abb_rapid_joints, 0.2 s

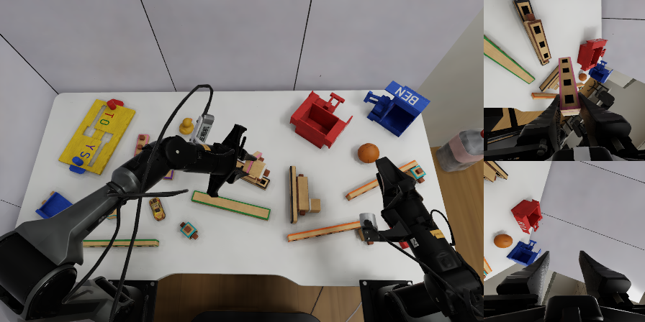R joints 14 29 -13 -8 -2 -99, 235 -248 279, 95 25 -17, 9 31 95, 55. L joints -33 90 -60 -43 37 -55, 288 20 201, 22 -63 -74, 72 -41 56, 31. Camera 12 8 854, 40 3 -92, 0 -100 -4
T_ROB_R: MoveAbsJ [13.6,28.5,-13.1,-8.4,-2.4,-99.0], vmax, fine, tool0;
T_ROB_R: g_MoveTo 55.4;
T_ROB_L: MoveAbsJ [-32.7,90.1,-60.4,-43.1,36.6,-55.0], vmax, fine, tool0;
T_ROB_L: g_MoveTo 31.0;

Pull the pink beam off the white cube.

T_ROB_R: MoveAbsJ [18.1,40.3,-13.4,0.5,-7.1,-96.4], vmax, fine, tool0;
T_ROB_R: g_MoveTo 56.0;
T_ROB_L: MoveAbsJ [-33.0,89.9,-60.6,-42.4,36.0,-55.4], vmax, fine, tool0;
T_ROB_L: g_MoveTo 0.0;
